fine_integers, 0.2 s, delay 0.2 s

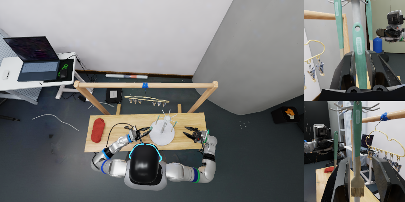R 218 -213 328, 33 91 24, 94 -33 -1, 29. L 210 1 319, 42 -88 23, -90 -43 0, 15. Camera 62 -15 1161, 37 1 -93, 5 -100 1
21765,-21272,32774,-12495,-8687,-15786,2868,21012,54,31928,13198,-8278,16615,1471

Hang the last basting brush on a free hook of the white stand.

21772,-21279,32782,-12500,-8699,-15782,2858,20868,-807,34092,12300,-7660,17256,0
